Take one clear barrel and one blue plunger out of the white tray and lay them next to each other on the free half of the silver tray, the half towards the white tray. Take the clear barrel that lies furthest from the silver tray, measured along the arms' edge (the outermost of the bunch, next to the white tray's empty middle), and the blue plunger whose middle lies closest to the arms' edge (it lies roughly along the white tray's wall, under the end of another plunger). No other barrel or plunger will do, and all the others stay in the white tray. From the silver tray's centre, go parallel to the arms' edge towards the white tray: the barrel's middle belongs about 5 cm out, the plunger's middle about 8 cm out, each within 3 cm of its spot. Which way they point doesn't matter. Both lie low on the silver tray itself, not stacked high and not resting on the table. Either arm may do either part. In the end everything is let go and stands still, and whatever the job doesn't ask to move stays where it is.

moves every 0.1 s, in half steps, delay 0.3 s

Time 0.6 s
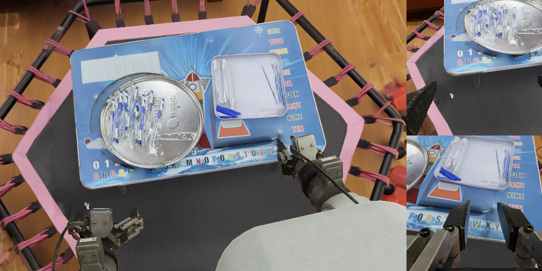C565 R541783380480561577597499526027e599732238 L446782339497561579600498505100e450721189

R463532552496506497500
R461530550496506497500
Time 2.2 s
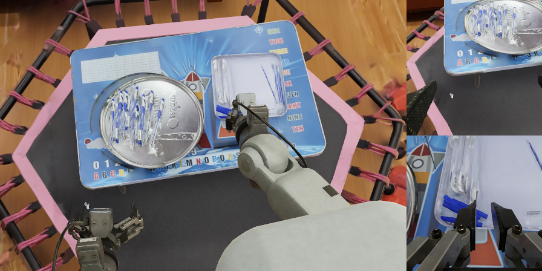C565 R518804410494571570600499509019e580735282 L446782339497561579600498505100e450721189

R488506512e504488535
R490502510e514486537
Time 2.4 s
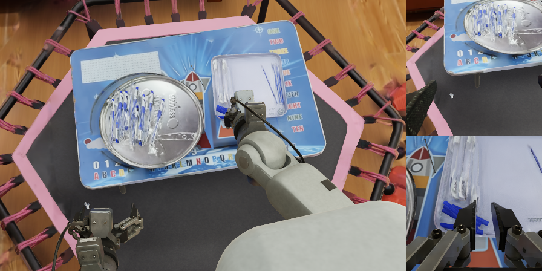C565 R518804412495571570600498509019e580735285 L446782339497561579600498505100e450721189

R501500508
hold
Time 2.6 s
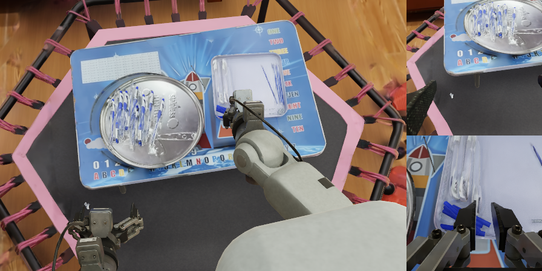C565 R517806412495572570600499509019e580734287 L446782339497561579600498505100e450721189

hold
hold
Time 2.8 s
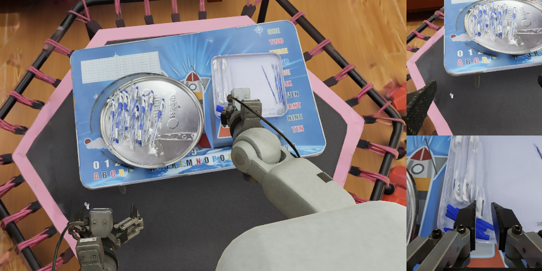C565 R516806413495571570600498509019e581733290 L446782339497561579600498505100e450721189

hold
R501502506
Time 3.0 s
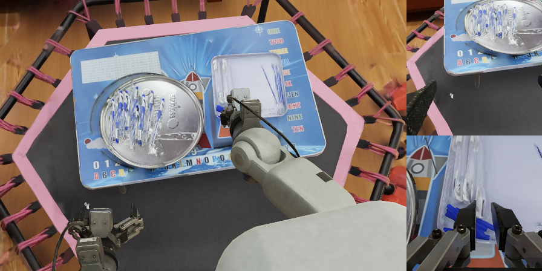C565 R516806413495571570600498509019e581733290 L446782339497561579600498505100e450721189

R498506510
R497506508
R493506507e504490523
R494508509e505488527
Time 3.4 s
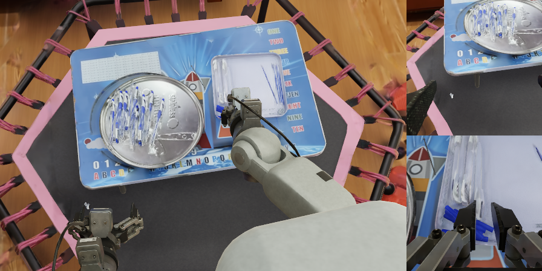C565 R517806414496571570600498508019e581733291 L446782339497561579600498505100e450721189

R500504510
R501510506
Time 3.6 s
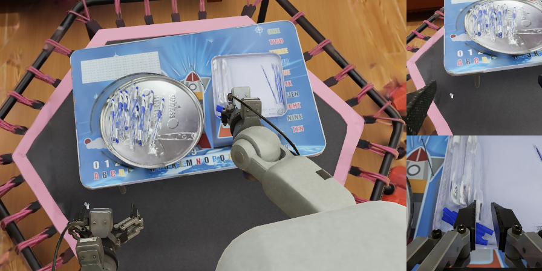C565 R516807415495572570600498508019e581732292 L446782339497561579600498505100e450721189

R497514504
R496510501
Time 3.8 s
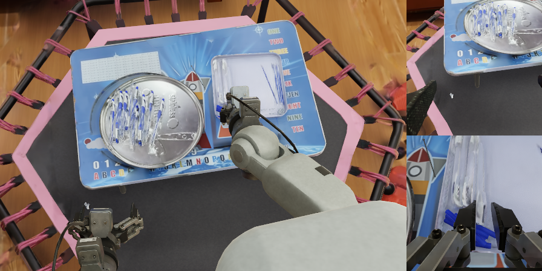C565 R516808416495571570600498509019e581731294 L446782339497561579600498505100e450721189

R494508501e503492517
R494512501e505490519
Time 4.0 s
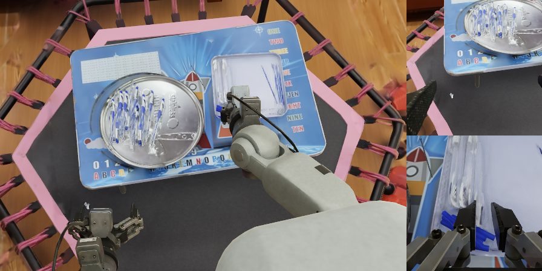C565 R516809416496571570600498508019e581731295 L446782339497561579600498505100e450721189

R502510502
R502508498
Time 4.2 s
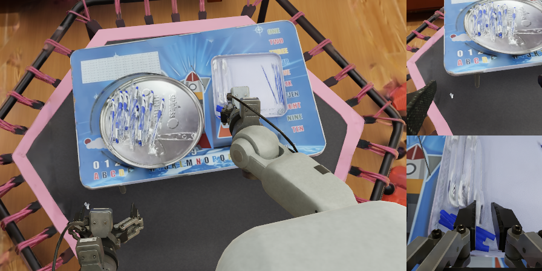C565 R516810416495571570600498508019e581730296 L446782339497561579600498505100e450721189

R500504500
R498504500
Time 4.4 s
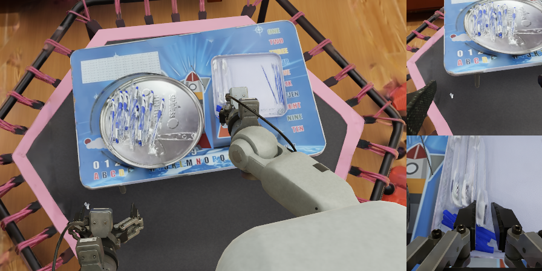C565 R515811417495571570600498509019e581730297 L446782339497561579600498505100e450721189

R498506500e504492513
R496506499e506492515
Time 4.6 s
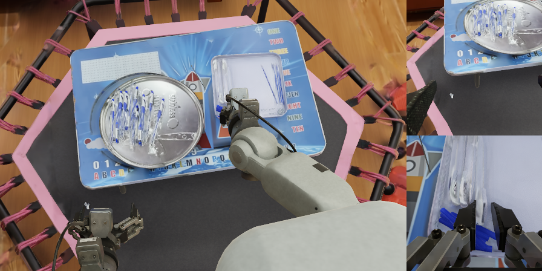C565 R516811417495571570600498509019e581729298 L446782339497561579600498505100e450721189

R500506500
R502508498
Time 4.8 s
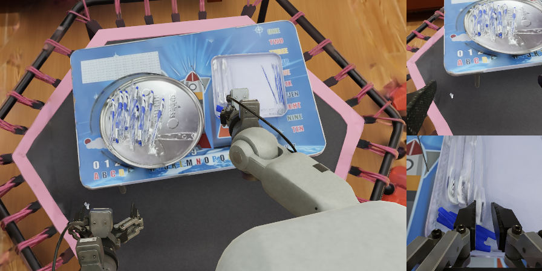C565 R516812417495571570600498508019e582729298 L446782339497561579600498505100e450721189

R500500500
R500500500
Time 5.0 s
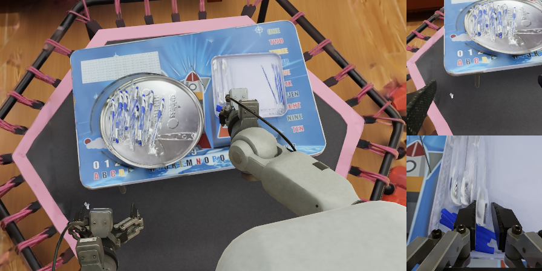C565 R515812417495571570600498509019e582728299 L446782339497561579600498505100e450721189

hold
hold
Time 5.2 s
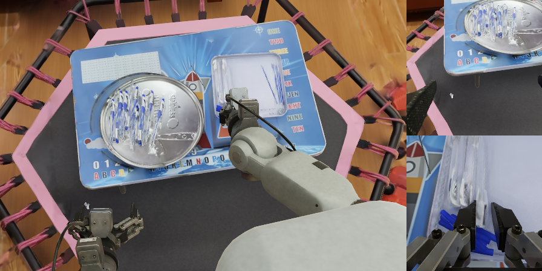C565 R515812417495571570600498509019e582728300 L446782339497561579600498505100e450721189

R500502500500500500481
R500502500500500500481
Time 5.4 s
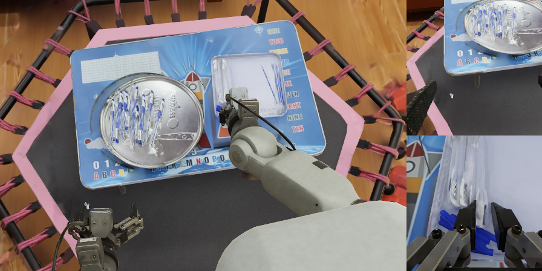C565 R516812417495571570600498509019e582728300 L446782339497561579600498505100e450721189

R498500500500500500489
R498500500500500500494
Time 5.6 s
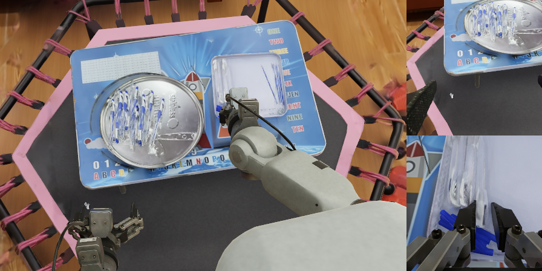C565 R516812417495571570600498509015e582728300 L446782339497561579600498505100e450721189

R498500500500500500494
R498500500500500500494
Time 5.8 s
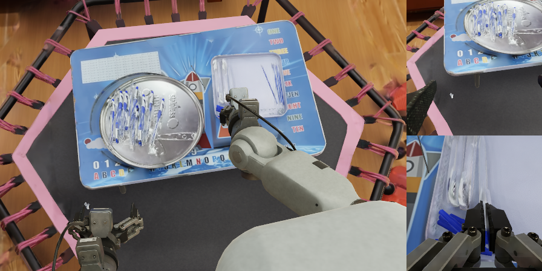C565 R516812417495571570600498509006e582728300 L446782339497561579600498505100e450721189

R498488500
R500476500
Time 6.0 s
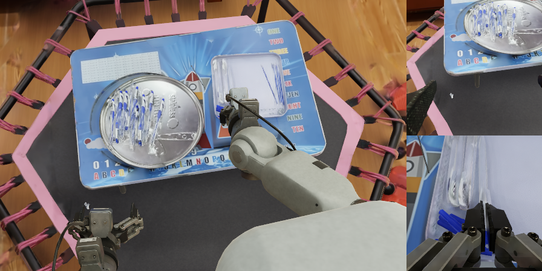C565 R516812417495571570600498509006e582728300 L446782339497561579600498505100e450721189

R500456500
R502446498
R498462500
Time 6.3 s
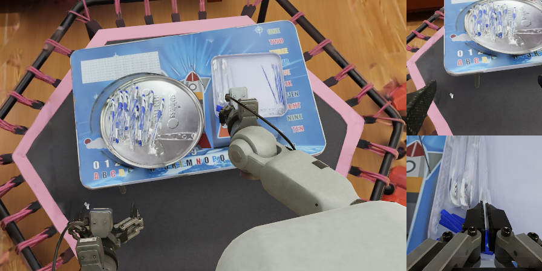C565 R515812417496571570600498509006e582728300 L446782339497561579600498505100e450721189

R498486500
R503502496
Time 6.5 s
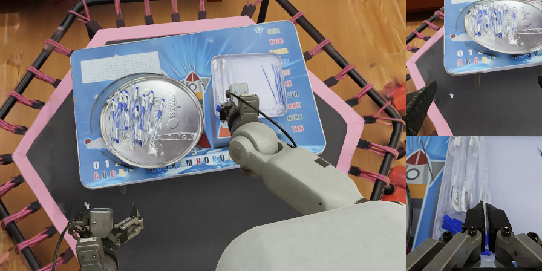C565 R516806417496571570600497508003e584728300 L446782339497561579600498505100e450721189

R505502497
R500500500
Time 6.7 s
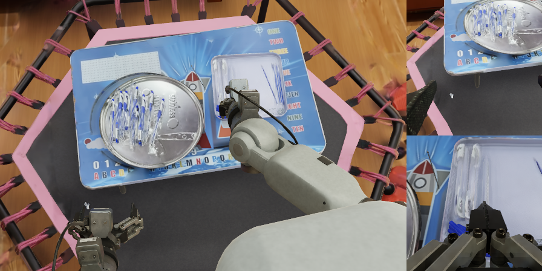C565 R515803418495571570600498509000e585728300 L446782339497561579600498505100e450721189

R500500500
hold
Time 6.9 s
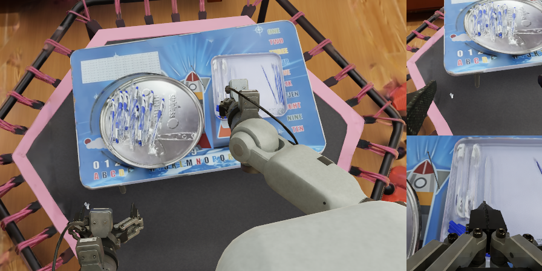C565 R515803418495571570600498509000e585728300 L446782339497561579600498505100e450721189

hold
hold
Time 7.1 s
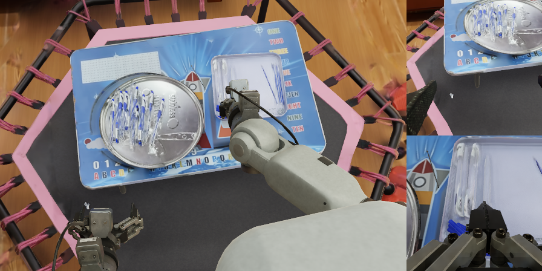C565 R515803417495571570600498509000e585728299 L446782339497561579600498505100e450721189

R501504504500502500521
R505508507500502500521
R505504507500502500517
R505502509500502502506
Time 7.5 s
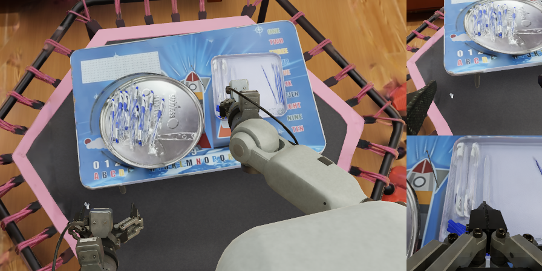C565 R515803417496571570600498508001e585728300 L446782339497561579600498505100e450721189

R504504511500504502500
R506508511
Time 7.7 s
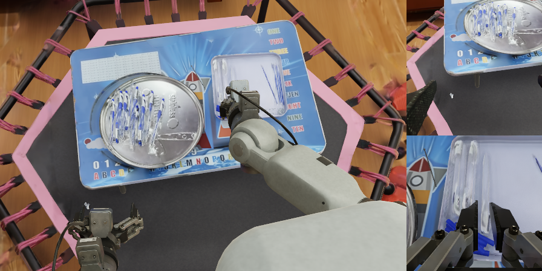C565 R516804418496572570600498508017e585728300 L446782339497561579600498505100e450721189

R503506509e501490516
R501502506e506490515
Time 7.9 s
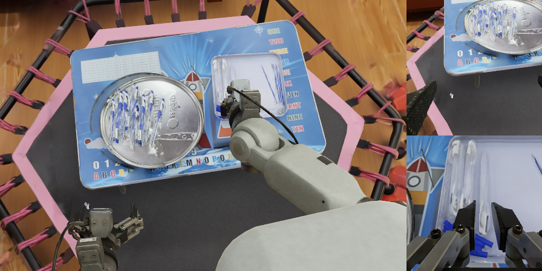C565 R517805418497572570600498507020e584728300 L446782339497561579600498505100e450721189

R503496507
R504498503
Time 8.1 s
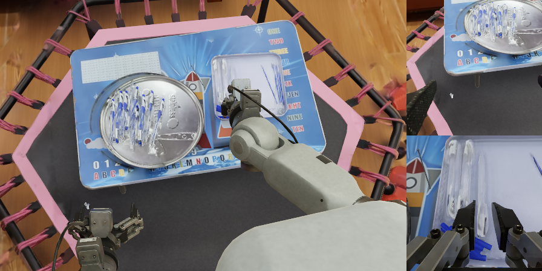C565 R517806419497572569600499506020e584728301 L446782339497561579600498505100e450721189

hold
hold
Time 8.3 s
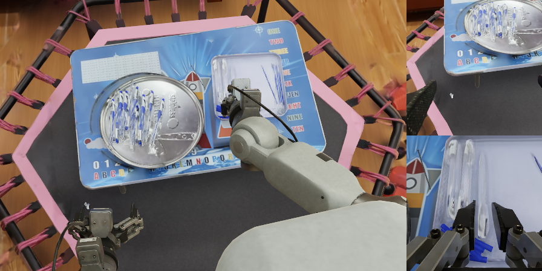C565 R517806419497572569600499506020e584727302 L446782339497561579600498505100e450721189

hold
hold
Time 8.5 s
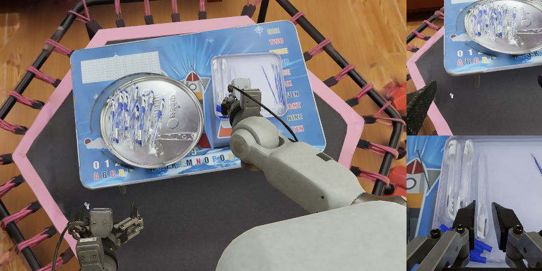C565 R517806419497572570600499506020e584727302 L446782339497561579600498505100e450721189

R499502506
R498506512
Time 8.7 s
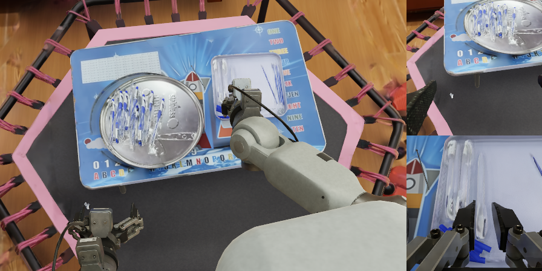C565 R517806419497572570600498506020e584727302 L446782339497561579600498505100e450721189

R496506510
R497506508
R496508510
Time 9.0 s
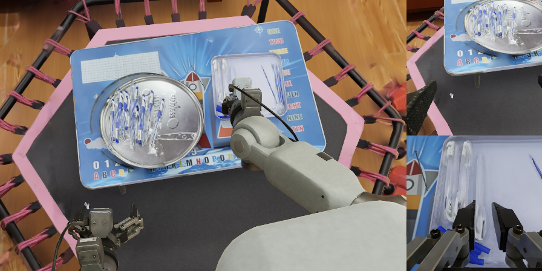C565 R518806420497572570600498506020e584726302 L446782339497561579600498505100e450721189

R497506508e502490514
R497508506500498500500e504490515
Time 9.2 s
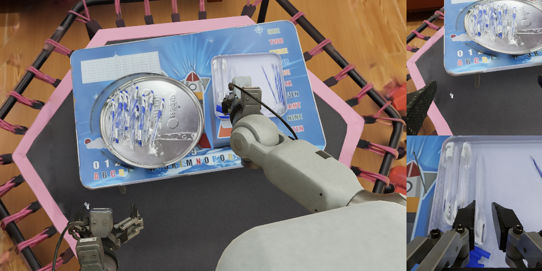C565 R518806421497572570600498505020e583726303 L446782339497561579600498505100e450721189

R501512506
R504512503
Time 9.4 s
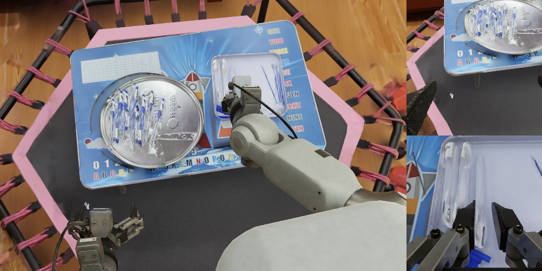C565 R517807422497572570600499505020e583726304 L446782339497561579600498505100e450721189

R500512500
R494512501
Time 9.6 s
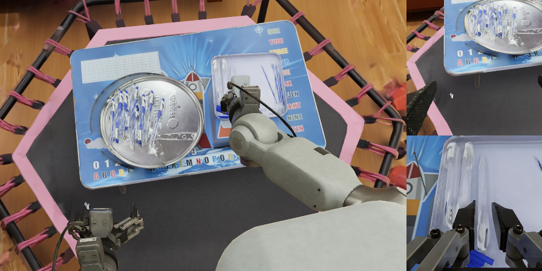C565 R517808423497572570600499506020e583725305 L446782339497561579600498505100e450721189

R496510499
R498508500
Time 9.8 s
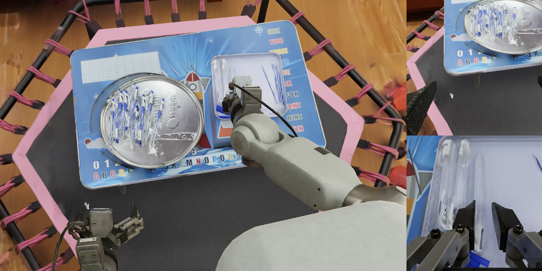C565 R518809423497572570600498506020e583725306 L446782339497561579600498505100e450721189

R496506499
R496506499e504492511
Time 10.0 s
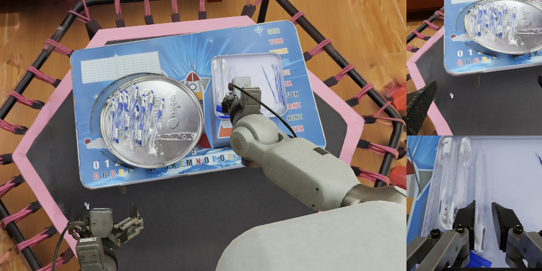C565 R518810423497572570600498506020e582725306 L446782339497561579600498505100e450721189

R494506499e504492513
R502504502
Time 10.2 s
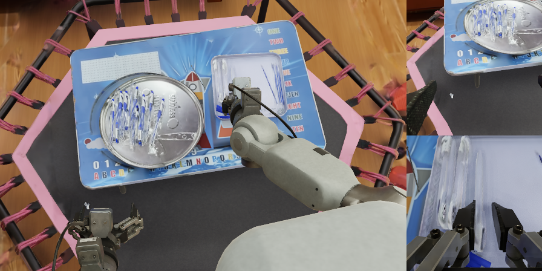C565 R518811423497572570600498506020e582725306 L446782339497561579600498505100e450721189

R504506501
R502506500
